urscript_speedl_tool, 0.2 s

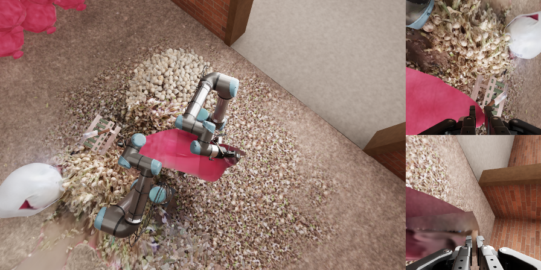R 216 1281 200, 85 52 -8, 52 -86 -4, 9. L -509 1334 269, -55 84 5, -83 -55 8, 15. Camera 1927, 0 97 25, 100 0 0

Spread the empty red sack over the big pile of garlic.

speedl(in_tool([0.003, -0.031, -0.019, -0.04, 0.01, 0.00]), a=5) # right
rq_move(255) # right
speedl(in_tool([-0.003, 0.042, -0.003, -0.01, 0.00, 0.00]), a=5) # left
rq_move(255) # left
